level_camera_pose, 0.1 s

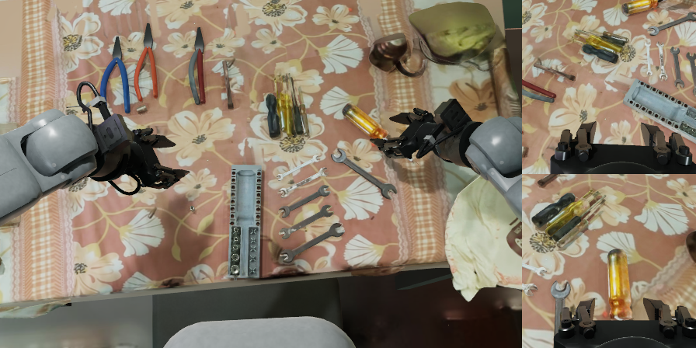R 243 1117 381, -42 83 37, 67 0 75, 61. L -144 997 288, 45 86 24, 47 0 -88, 57. Camera 1167, 0 97 25, 100 0 0
R561779345458583537567500575061 L464749322545586524547500412057

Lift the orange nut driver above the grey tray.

R560783346459584535565500576062 L464749322545586524547500412058
